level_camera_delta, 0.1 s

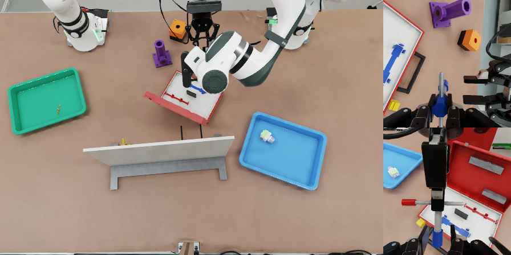R 34 823 632, 4 73 -68, -99 -4 -10, 36. L 44 831 574, -3 72 69, -4 -69 72, 21. Camera 1043, -1 94 33, 100 1 0

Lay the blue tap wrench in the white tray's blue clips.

R492503506497504495501 L484506498502497500479
